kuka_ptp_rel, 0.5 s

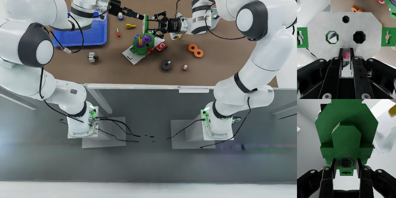R joints -6 19 25 -134 98 81 -19, 371 10 229, -25 91 33, -72 5 -69, 41. L joints -14 -10 -9 -137 -82 110 -103, 410 50 237, -10 -94 -34, 70 18 -70, 14. Camera -281 14 1001, 31 -1 -95, 1 -100 1

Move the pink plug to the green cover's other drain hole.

R: PTP_REL {A1 -0.18, A2 0.07, A3 -0.22, A4 -0.02, A5 -0.25, A6 -0.10, A7 -0.12}
R: GRIP(1.0)
L: PTP_REL {A1 0.12, A2 -0.49, A3 0.16, A4 -0.38, A5 0.00, A6 0.22, A7 -0.01}
L: GRIP(24.3)
